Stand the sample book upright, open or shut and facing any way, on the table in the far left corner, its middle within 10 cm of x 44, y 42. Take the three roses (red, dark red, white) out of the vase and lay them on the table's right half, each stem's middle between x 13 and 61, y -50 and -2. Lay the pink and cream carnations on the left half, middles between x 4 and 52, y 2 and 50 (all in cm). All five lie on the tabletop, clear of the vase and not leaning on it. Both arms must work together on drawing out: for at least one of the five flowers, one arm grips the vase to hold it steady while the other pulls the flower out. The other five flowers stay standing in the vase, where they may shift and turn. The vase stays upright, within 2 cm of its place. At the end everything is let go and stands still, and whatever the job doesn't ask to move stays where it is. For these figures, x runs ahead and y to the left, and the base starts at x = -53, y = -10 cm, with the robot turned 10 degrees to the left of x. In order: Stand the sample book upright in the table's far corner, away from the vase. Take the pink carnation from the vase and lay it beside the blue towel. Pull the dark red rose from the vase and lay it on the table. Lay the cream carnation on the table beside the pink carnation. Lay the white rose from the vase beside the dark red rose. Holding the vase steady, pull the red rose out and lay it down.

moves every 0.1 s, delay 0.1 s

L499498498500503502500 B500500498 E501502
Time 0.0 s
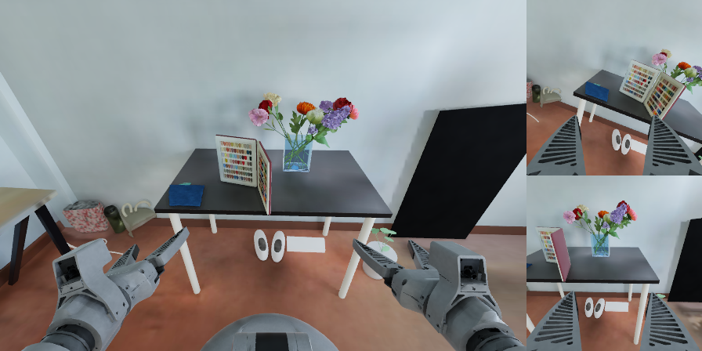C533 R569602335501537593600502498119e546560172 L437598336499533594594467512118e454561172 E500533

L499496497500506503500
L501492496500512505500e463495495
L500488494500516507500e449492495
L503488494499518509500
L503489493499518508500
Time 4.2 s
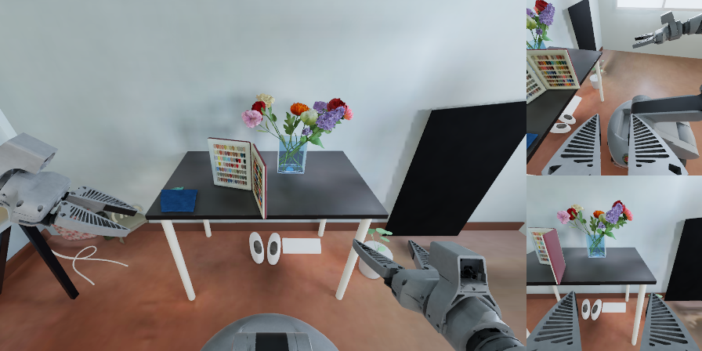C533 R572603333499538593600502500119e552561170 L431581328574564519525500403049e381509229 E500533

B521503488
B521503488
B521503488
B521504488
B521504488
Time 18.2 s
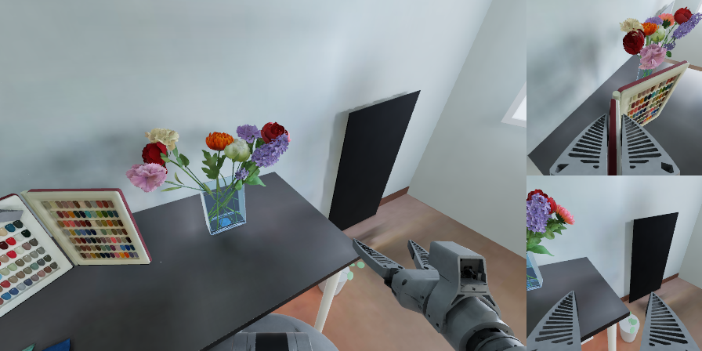C532 R573599335502537593600502498119e549558172 L369572336537564567588499452022e384511206 E500533

L478504508500494500490
L471506512500492500490
L464508514500490500490
L478504509500494500490
L481506512500494500490
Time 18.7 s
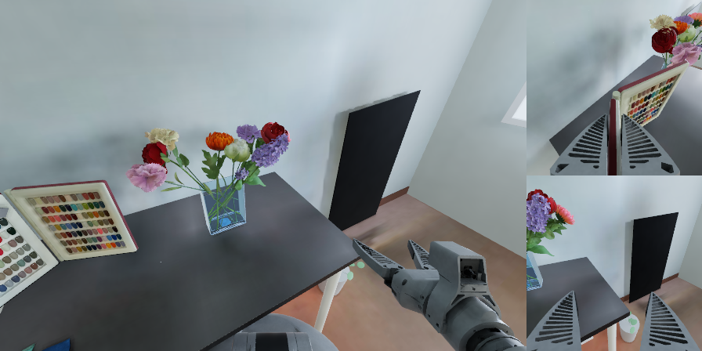C532 R573599335502537593600502498119e549558172 L356575340528564572593499464022e382511210 E500533

L475509518500493500490
L470510522500492501490
L482505515500495501490
L486506517500495500490
L482510524500493500490
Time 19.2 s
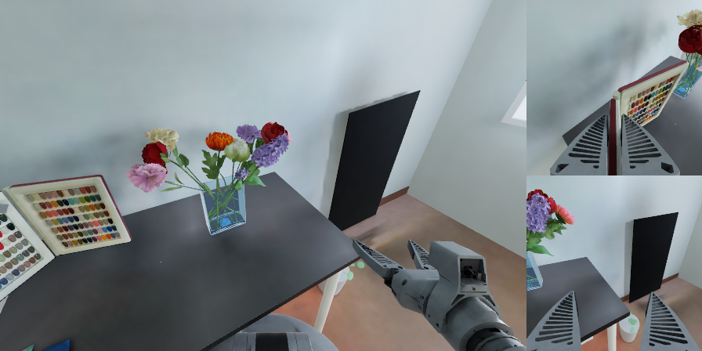C532 R573599335502537593600502498119e549558172 L346579348520564574597499474022e380512217 E500533

L478511529500493501490
L488504519500496500490
L490504522500496500490
L488508529500495500490
L486510533500495501490
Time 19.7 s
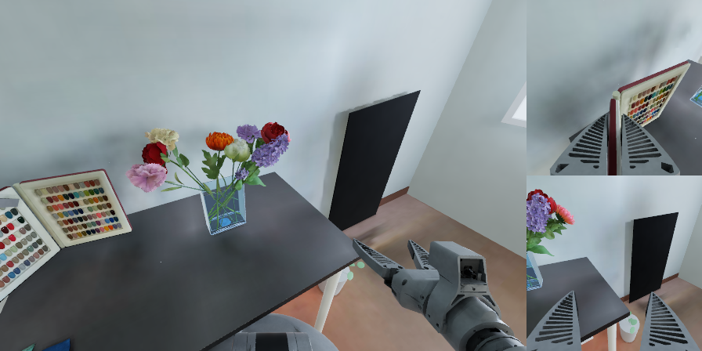C532 R573599335502537593600502498119e549558172 L339584359513564575599498484022e378513227 E500533

L492503522501497501490e499505518
L495503520501497501490e500505515
L493503521501497501490
L494504521501497501490
L495503518
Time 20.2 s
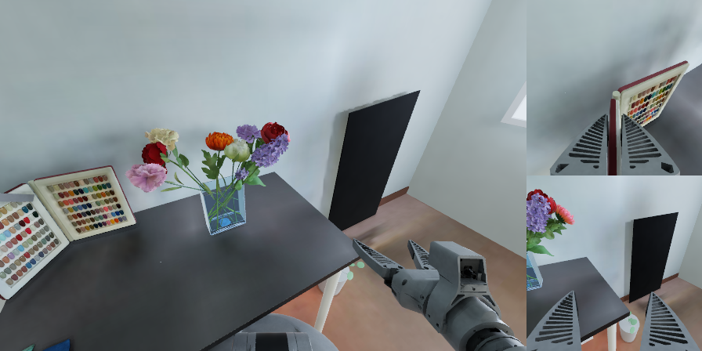C532 R573599335502537593600502498119e549558172 L336589370509564576600498490022e378514237 E500533

L496503514501499501490
L496504509
L497504505
L497504502
L497504502
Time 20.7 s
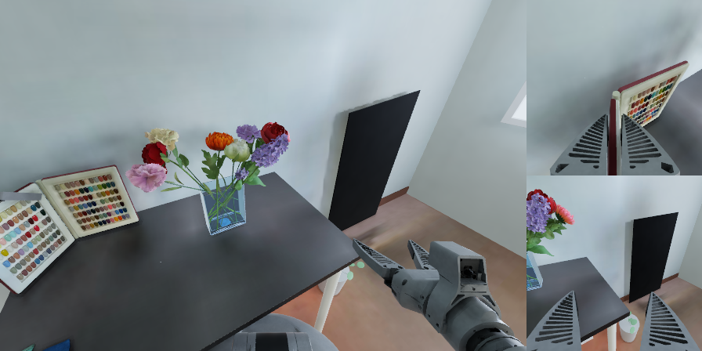C532 R573599335502537593600502498119e549558172 L335592374508564577600499491022e378514242 E500533

L497505502
L498505501
L498505500e499507499
L498503500e499506499
L500500500 B500500500
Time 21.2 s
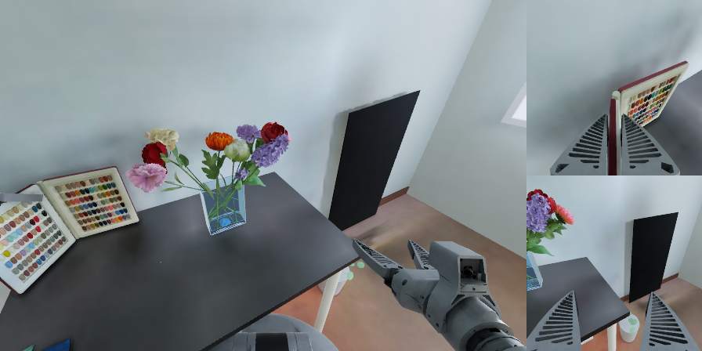C532 R573599335502537593600502497119e549558172 L335594375508564577600498491022e378515243 E500533

L500500500500500500490
L500503499
L499502499
L498501499
L498501499
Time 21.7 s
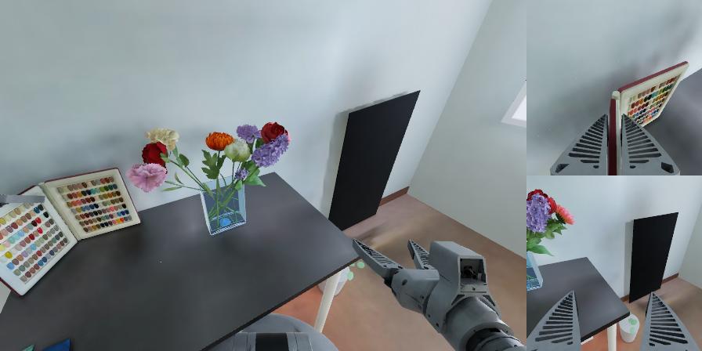C532 R573599335502537593600502498119e549558172 L336594374508564577600498491022e378516242 E500533

L498501499500500500524
L499501499500500500524
L499501500499500501521
hold
hold
L498501499
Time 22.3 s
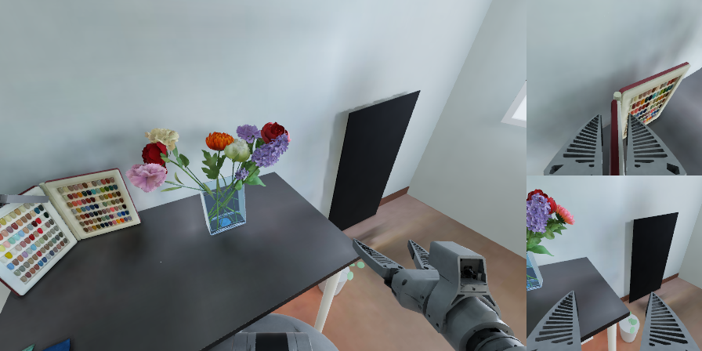C532 R573599335502537593600502498119e549558172 L336594375508564576600498491043e378516242 E500533

hold
L499492495
L499484490
L501474483
L500465478
L504461481501500498500
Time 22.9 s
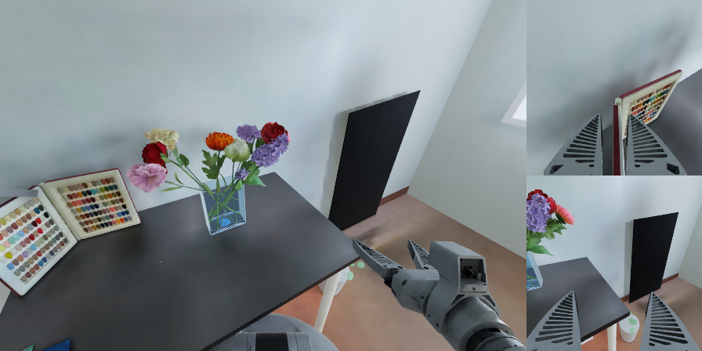C532 R573599335502537593600502498119e549558172 L335584371507564577600499491043e378516237 E500533

L508461486502499497500
L520481497505499495500
L531502506508499493500
L527506508508500494500e501523483
L526503508509500494500e502526482
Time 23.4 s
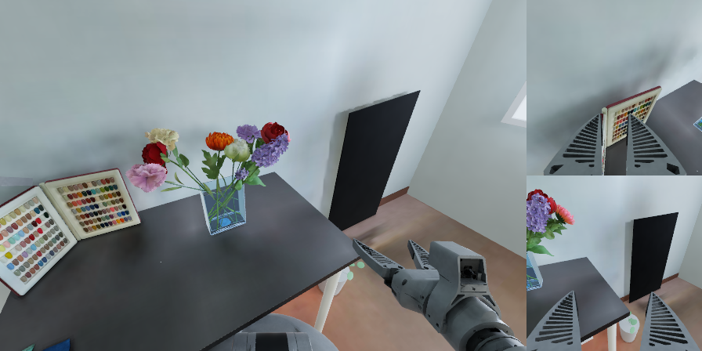C532 R573599335502537593600502498119e549558172 L343575368511557581599492492043e378519226 E500533

L530501510511498494500
L534505509512498493500
L535507507511499493477
L534506506511498493477
L535507505511498493490
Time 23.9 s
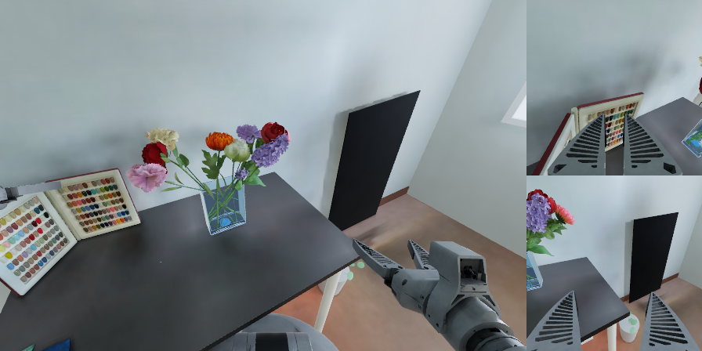C532 R573599335502537593600502498119e549558172 L359581371514542590598483493024e381533217 E500533

L522503503508499495500
L521502502508499495500
L530506502509498494500
L534508501510497494500
L521502501507498496500
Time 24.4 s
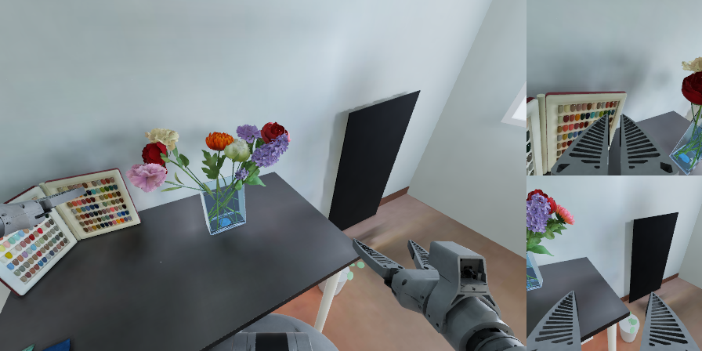C532 R573599335502537593600502498119e549558172 L373586372514528595596474493018e385545210 E500533

L520502500507498496500
L529507500509497495500
L533508500511497494500
L520501500508498496500
L519499500507497496500
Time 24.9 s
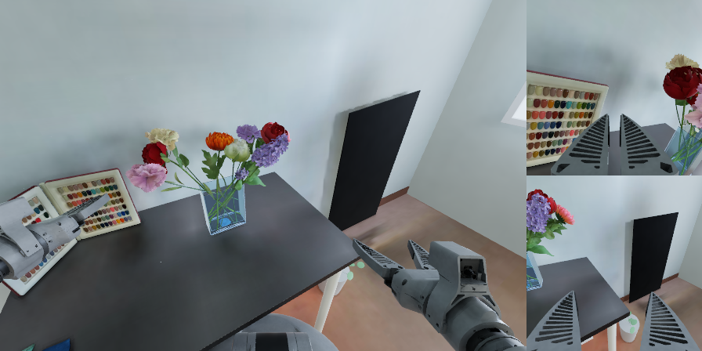C532 R573599335502537593600502498119e549558172 L387591371513514598594467493018e393557205 E500533

L529504499509497495500
L533505498510496493500e530536495
L519499499507497495500e523525496
L519497498508497495500
L530500497510497494500
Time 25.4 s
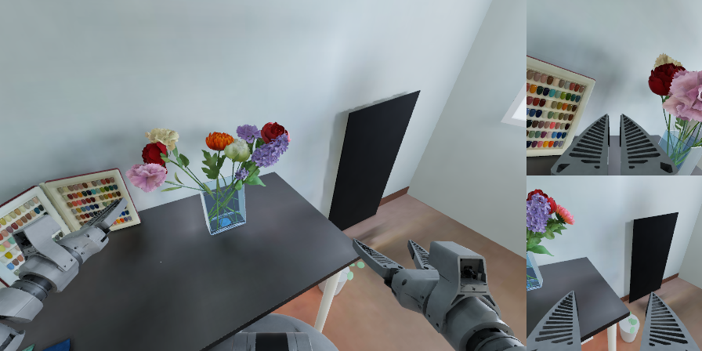C532 R573599335502537593600502498119e549558172 L400595370508501600591460493018e403569203 E500533

L533502496510496493500
L518499498507497496500
L519497498507497495500
L530497497509496493500
L533497495510495492500
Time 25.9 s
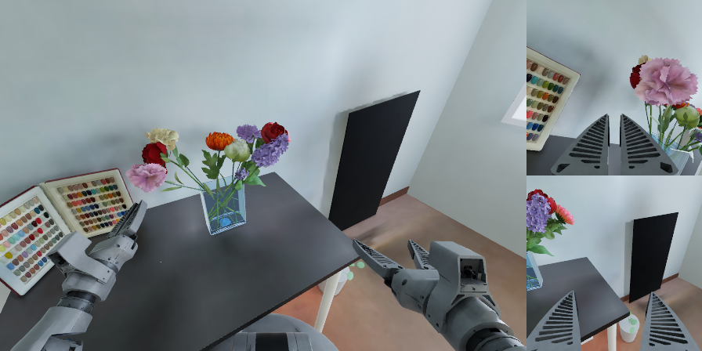C532 R573599335502537593600502498119e549558172 L415596368503487599588452491018e416580203 E500533

L518496497507497495500
L517494498506497495500
L524492498507497495500
L524492497507497494500
L518492497506498495500
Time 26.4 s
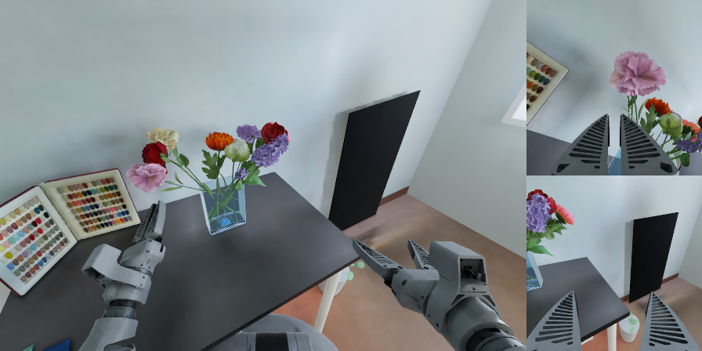C532 R573599335502537593600502498119e549558172 L428594367496475597583445490018e429588205 E500533

L514494498505498496500
L511494499504498497500e519506504
L510494499503499498500
L509495499503499498500
L508496500503499498500
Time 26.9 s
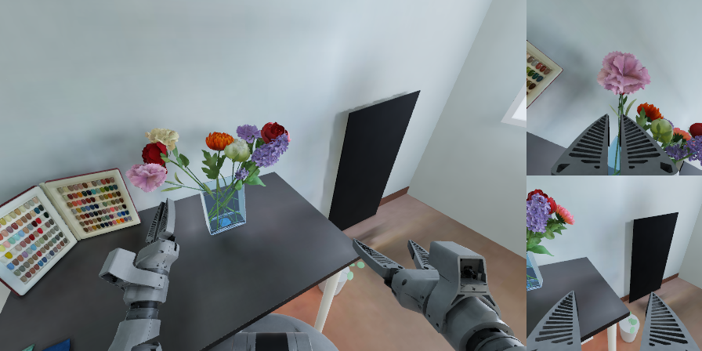C532 R573599335502537593600502498119e549558172 L434592366491469595580441488018e438591207 E500533

L507496500
L506496499502500499500
L506496499
L506496500502500499500
L504497500
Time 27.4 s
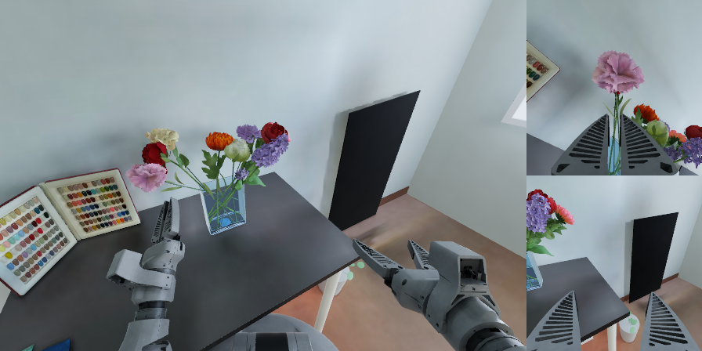C532 R573599335502537593600502498119e549558172 L437591365490467594578439487018e441592208 E500533

L502498500
L502498500
L502498500
L502498500
hold
hold
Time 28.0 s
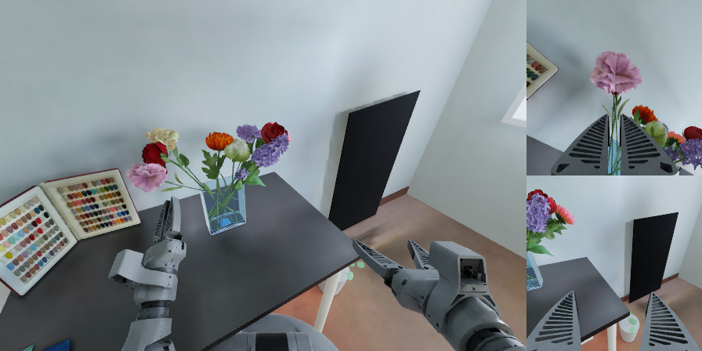C532 R573599335502537593600502498119e549558172 L438590365490466593578439486018e441592209 E500533

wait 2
L499498505500500497500
L499496511501501495500
L497493519501501494500
L497492525501502495500
L496492525500501497500
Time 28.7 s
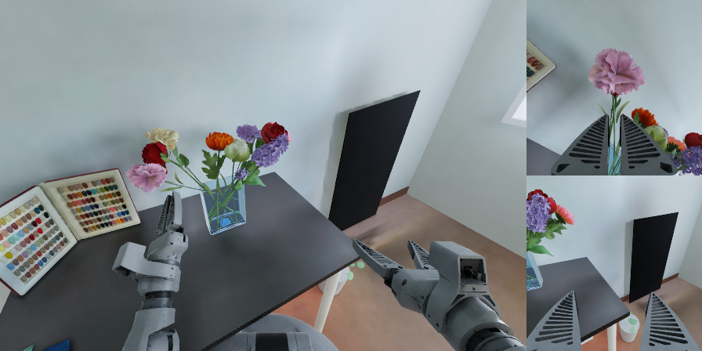C532 R573599335502537593600502498119e549558172 L438588370489465593575435484018e442594212 E500533

L494492524
L496493518
L497494514
L498498508500500500495
L498501503500500500495
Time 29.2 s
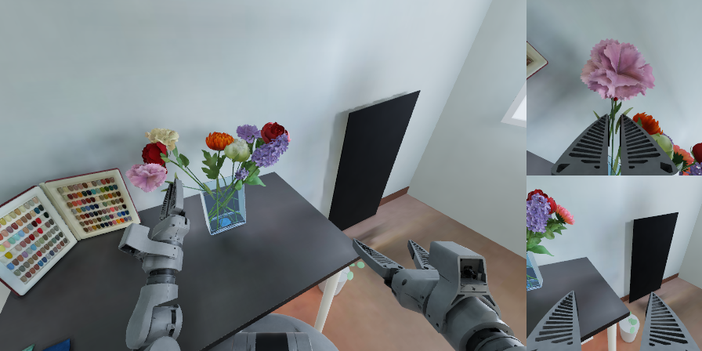C532 R573599335502537593600502498119e549558172 L437584379489465593573434484018e441596219 E500533

L498502501499500500495
L498501500500500500495
L498501500500500500495
L498501500500500500495
L498500500500500499495
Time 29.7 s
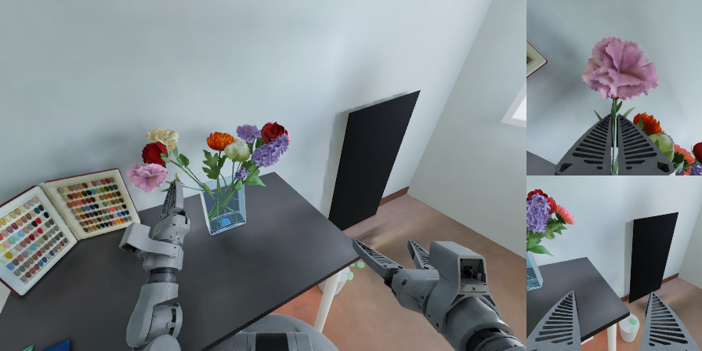C532 R573599335502537593600502498119e549558172 L437585380489465593573434484005e440596219 E500533

hold
hold
hold
hold
L497494497
L494489494
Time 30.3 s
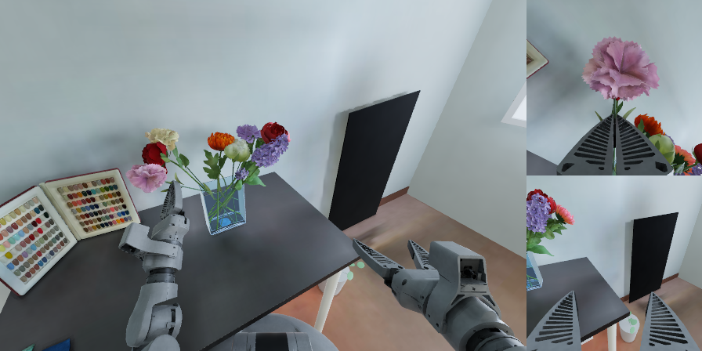C532 R573599335502537593600502498119e549558172 L436584380489465593573433484000e440596219 E500533

L489482488
L486477485
L486476483
L486477482
L482473479
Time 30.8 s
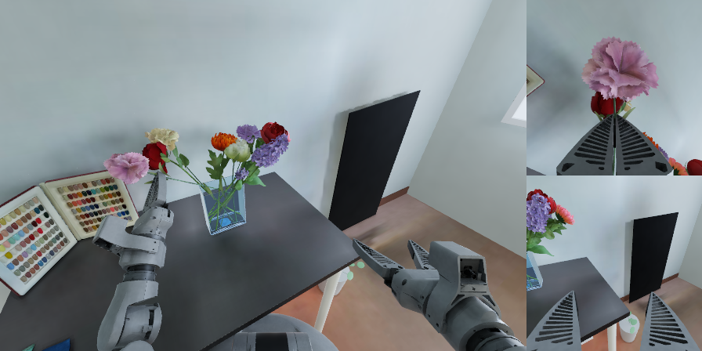C532 R573599335502537593600502498119e549558172 L429573374489465593573433483000e435592211 E500533

L480469477
L480469475e491480470
L479469474e492479470
L479470475
L480470475
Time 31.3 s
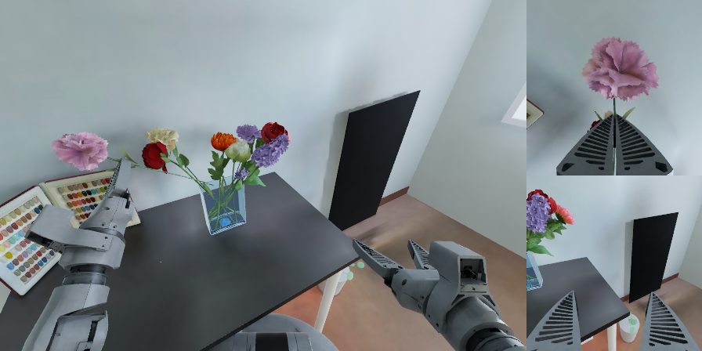C532 R573599335502537593600502498119e549558172 L417555362489464593573433483000e430583198 E500533

L485477480
L490484485
L495494493
hold
L499502500
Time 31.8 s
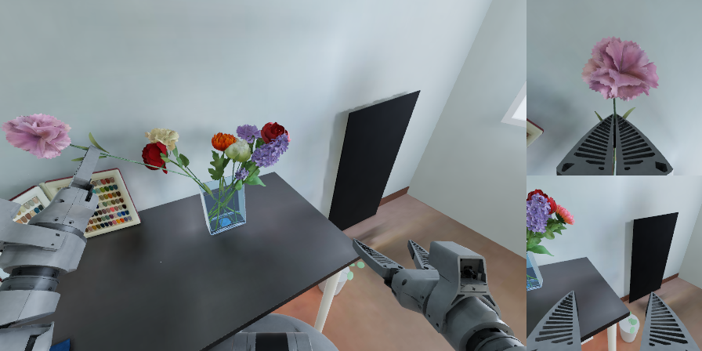C532 R573599335502537593600502498119e549558172 L411545354489465593573434483000e426575190 E500533

hold
hold
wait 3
L496500498498500497500
L491500496496501493500
L487503492493502488500
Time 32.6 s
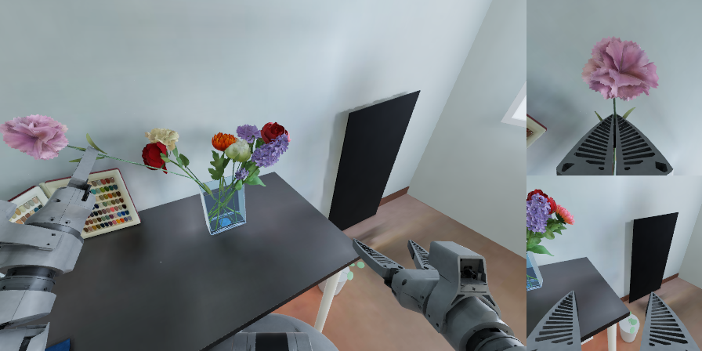C532 R573599335502537593600502498119e549558172 L409546354488467594570430485000e425573188 E500533

L484507490490502485500
L484514488489503485500
L486519487488503485500
L486527486487503486500
L488531486487503487500
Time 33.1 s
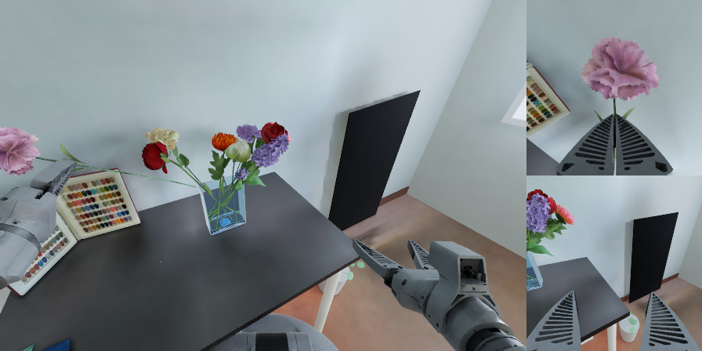C532 R573599335502537593600502498119e549558172 L399551348485488598548412497000e421559179 E500533

L493522491491502493500
L494523492491502494500
L490530489489502491500
L491529490490502493500
L492530490490502494500
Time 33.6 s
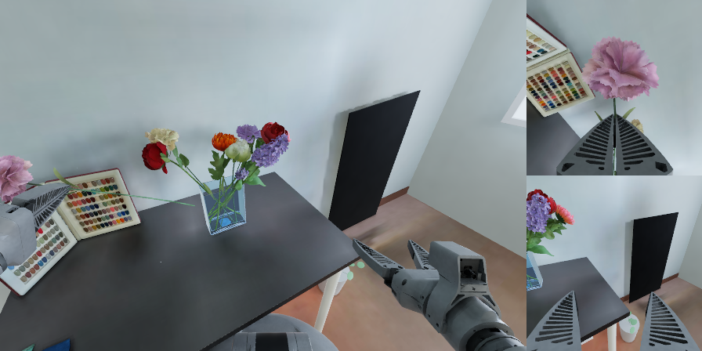C532 R573599335502537593600502498119e549558172 L395564343489508599534407512000e418546174 E500533

L491534489489503493500
L491535489489503493500
L492536489489503494500
L492537489489503494500
L492538488489503494500
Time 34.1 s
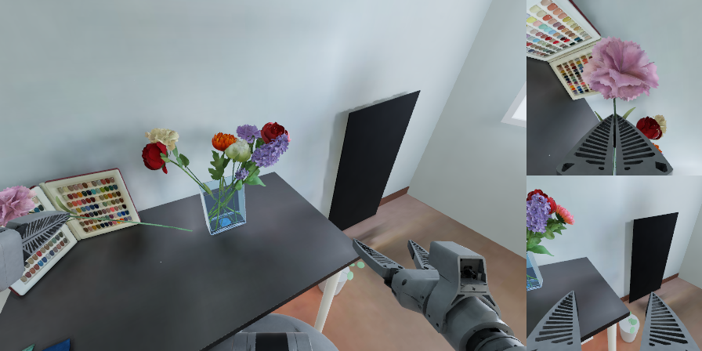C532 R573599335502537593600502498119e549558172 L391580338496527596523407527000e412536174 E500533

L494524493493502496500
L494524493493502496500
L494531491491503495500e487495508
L492537489489503495500e484494511
L494524494493502497500
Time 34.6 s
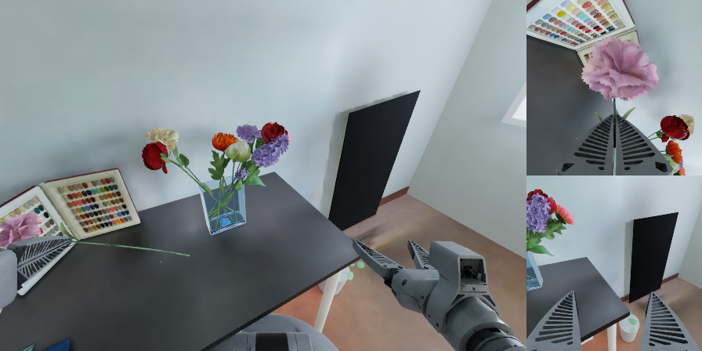C532 R573599335502537593600502498119e549558172 L388595333504542591517410541000e406532178 E500533

L495524494493503497500
L494532491491503495500
L493537490490504495500
L495525494493503497500
L496526494492503497500
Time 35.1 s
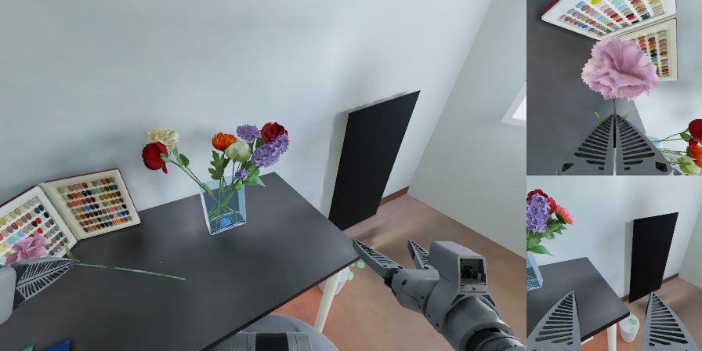C532 R573599335502537593600502498119e549558172 L386609330512554583513416553000e398529185 E500533

L495533491490503495500
L494537490490504495500
L496525494493503497500
L496525495493503497500
L496531493492504496500
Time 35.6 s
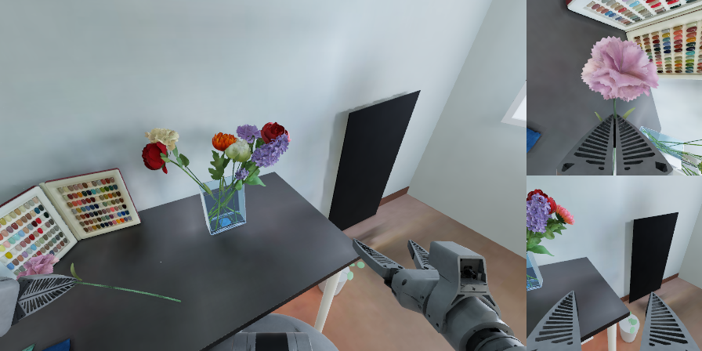C532 R573599335502537593600502498119e549558172 L384623326521564574511424564000e390527194 E500533

L495530494492504496500
L496523497494503497500
L497513499497502499500
L498511500
L498513500499500499500
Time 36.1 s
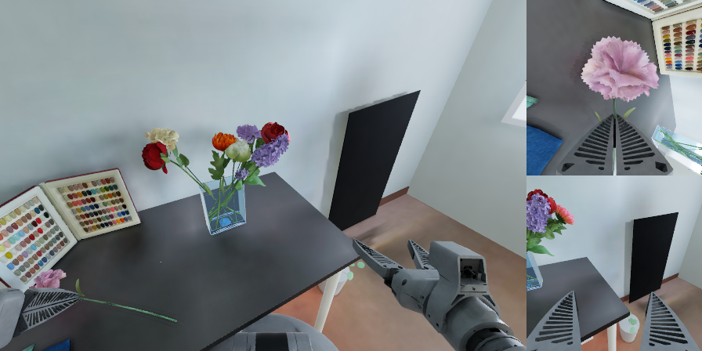C532 R573599335502537593600502498119e549558172 L383635323528570565511430571000e384528204 E500533

L497512501
L498509502e500509503
L498508501e501509501
L497507500
L497507500
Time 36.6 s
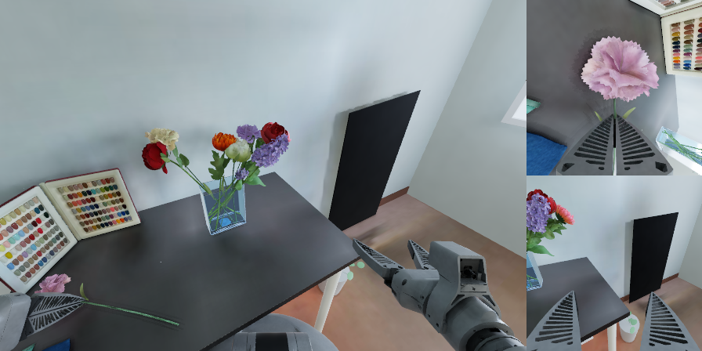C532 R573599335502537593600502498119e549558172 L383640323529571565510431571000e384531206 E500533

L498507500
L498507500
L498505501
L498503501
L498502500
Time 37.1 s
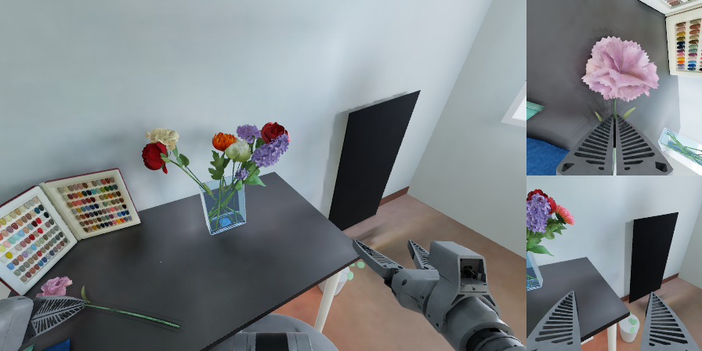C532 R573599335502537593600502498119e549558172 L383642323529571565510431571000e384532207 E500533

L498501500
L498501500
L498501500
L498501500
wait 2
L500501501500500500520
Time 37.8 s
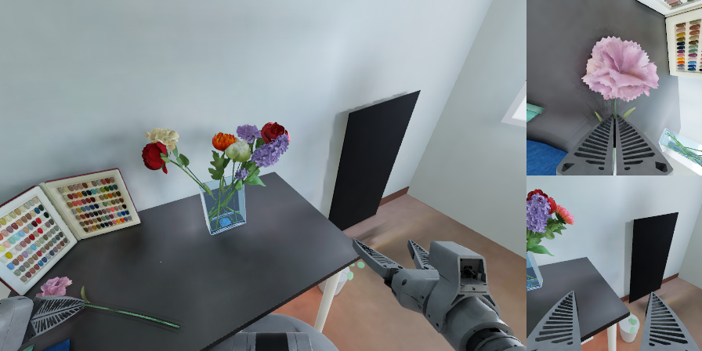C532 R573599335502537593600502498119e549558172 L382643323529571565510431571000e384532207 E500533

L500501502500500500520
L498493498500500500514
L496486492
L496471486
L497460484
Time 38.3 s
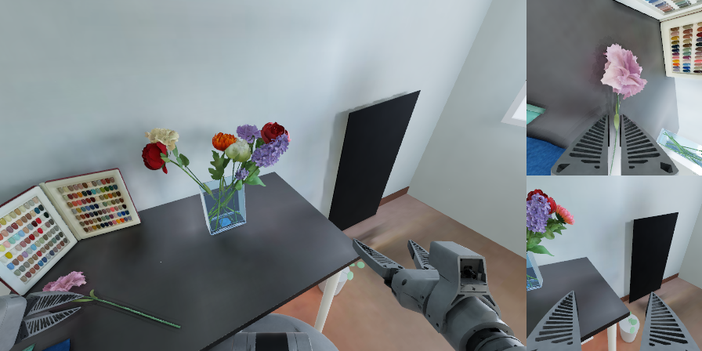C532 R573599335502537593600502498119e549558172 L380638322528570565510430571018e384530205 E500533

L501455486
L504452489500501500500
L513466503504502504500
L521481515507502508500
L514489514506500506500
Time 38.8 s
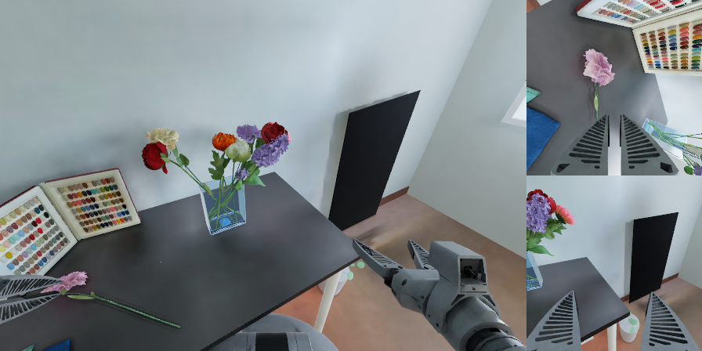C532 R573599335502537593600502498119e549558172 L382617321526569567515428568018e388522196 E500533

L515489517507500506500
L519490522509501509500
L521487524509502508500
L520486525509501508500
L521486526510501509500e510523492
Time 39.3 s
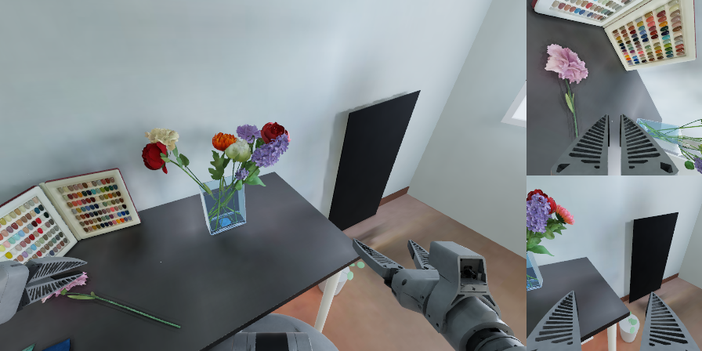C532 R573599335502537593600502498119e549558172 L391613330519563576527423557018e393528190 E500533

L520485524510501508500e509523494
L520484526511501508500
L521485527511501509500
L519485524510501508500
L519484525510501508500
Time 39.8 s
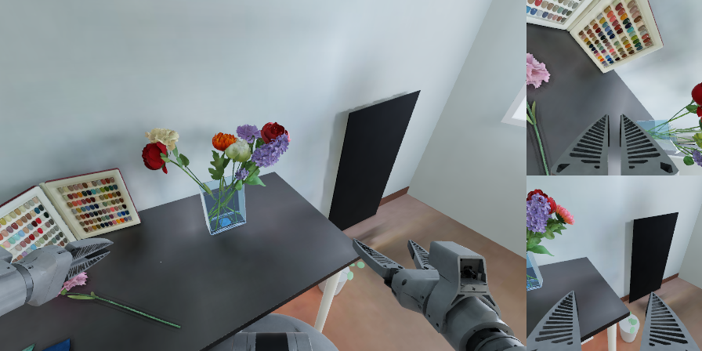C532 R573599335502537593600502498119e549558172 L402608342512551585541420543018e397539188 E500533

L521484527510502509500
L519483525509501508500
L520483525510501508500
L522484527511502509500
L519484524510502508500
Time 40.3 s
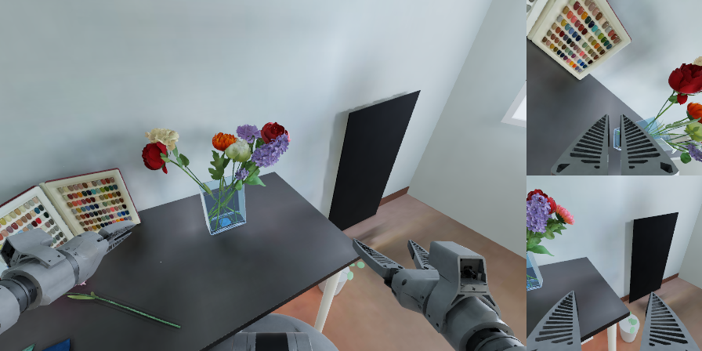C532 R573599335502537593600502498119e549558172 L412602354507538592555421529018e398549192 E500533

L518483525510501508500
L521483527511501509500
L519482525510501508500
L517483525510501509500
L519484526510501510500
